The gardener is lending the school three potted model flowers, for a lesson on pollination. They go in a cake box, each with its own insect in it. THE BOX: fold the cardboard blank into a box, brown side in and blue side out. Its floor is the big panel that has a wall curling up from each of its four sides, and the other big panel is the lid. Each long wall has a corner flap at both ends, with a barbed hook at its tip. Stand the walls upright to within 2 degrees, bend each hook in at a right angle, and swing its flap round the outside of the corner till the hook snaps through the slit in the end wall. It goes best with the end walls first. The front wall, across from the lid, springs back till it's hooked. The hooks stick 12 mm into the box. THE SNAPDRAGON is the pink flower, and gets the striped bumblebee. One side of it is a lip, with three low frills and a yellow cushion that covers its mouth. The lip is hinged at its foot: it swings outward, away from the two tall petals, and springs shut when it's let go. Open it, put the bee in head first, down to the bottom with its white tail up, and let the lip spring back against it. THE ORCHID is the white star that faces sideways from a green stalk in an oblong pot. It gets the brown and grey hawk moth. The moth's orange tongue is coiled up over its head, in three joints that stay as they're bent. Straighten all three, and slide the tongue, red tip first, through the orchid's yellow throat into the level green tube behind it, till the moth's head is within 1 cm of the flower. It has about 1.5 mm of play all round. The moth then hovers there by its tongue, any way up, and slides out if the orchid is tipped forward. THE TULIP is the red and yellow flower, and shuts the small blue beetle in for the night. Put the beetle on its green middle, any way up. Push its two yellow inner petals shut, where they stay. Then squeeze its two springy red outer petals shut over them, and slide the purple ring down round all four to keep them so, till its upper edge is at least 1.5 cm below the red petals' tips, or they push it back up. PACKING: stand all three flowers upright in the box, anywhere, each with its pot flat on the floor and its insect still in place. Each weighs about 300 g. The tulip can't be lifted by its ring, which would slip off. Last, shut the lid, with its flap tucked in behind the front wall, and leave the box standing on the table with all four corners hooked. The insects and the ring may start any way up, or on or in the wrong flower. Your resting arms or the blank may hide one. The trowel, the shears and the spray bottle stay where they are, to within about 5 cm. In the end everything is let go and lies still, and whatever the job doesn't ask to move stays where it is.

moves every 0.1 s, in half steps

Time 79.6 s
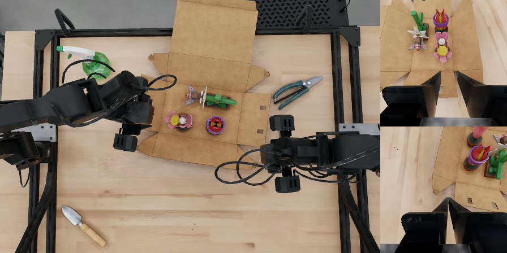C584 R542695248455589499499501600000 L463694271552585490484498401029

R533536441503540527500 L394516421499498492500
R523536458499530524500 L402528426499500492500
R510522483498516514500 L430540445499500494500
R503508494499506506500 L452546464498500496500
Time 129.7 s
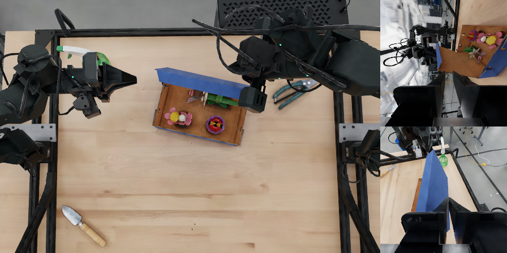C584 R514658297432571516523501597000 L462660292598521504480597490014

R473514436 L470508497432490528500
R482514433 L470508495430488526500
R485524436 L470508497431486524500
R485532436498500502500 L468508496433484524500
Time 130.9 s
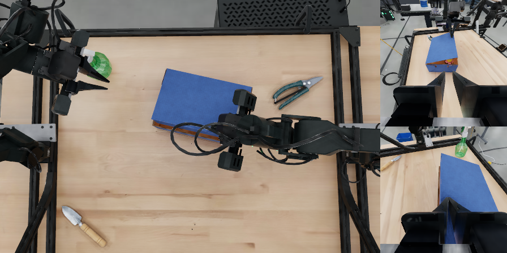C584 R506682267431570517524500597000 L445663290580557480478498403014

R497546488 L500500500
R499534492
R500528496
R500530496
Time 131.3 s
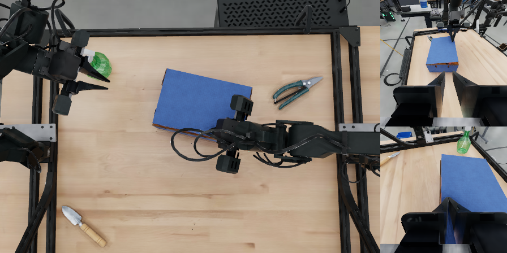C584 R505688265431570517524500597000 L445663290580557481478499403014

R500530496
R500530498
R502522498
R502510498
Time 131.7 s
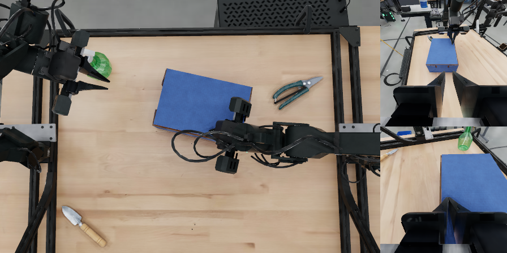C584 R505692265431570517524500597000 L445663290580557481478499403014

R502504500
R502504498
R502504500
R502504500
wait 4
R519468496498500500540
R535438494498500500540
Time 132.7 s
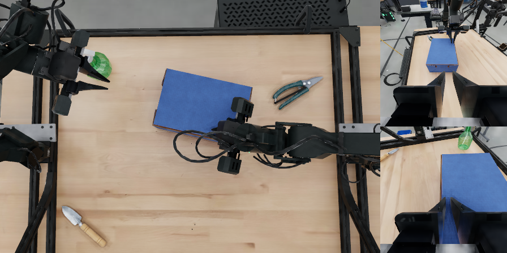C584 R508690264432572516524501597019 L445663290580557481478499403014

R559424495500500500536
R579432499502500502516
R591440499
R595444499
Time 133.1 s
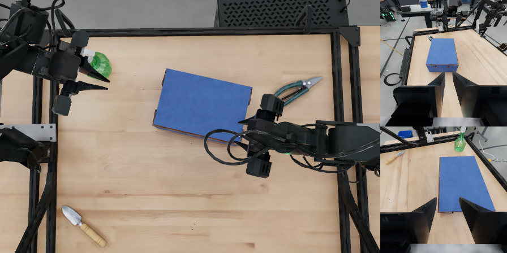C584 R524677263432572516524501597044 L445663290580557481478499403014

R593442499
R595444499
R554464500
R516486502
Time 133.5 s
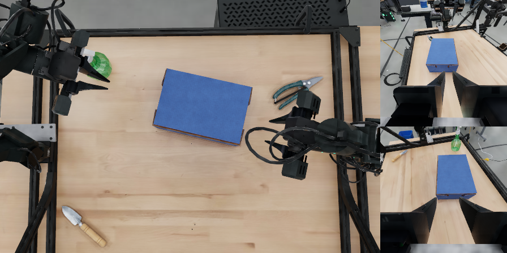C584 R539669263432572516524501597044 L445663290580557481478499403014

R498494502
R498494500
R498494500
R500494500
R498494500
hold
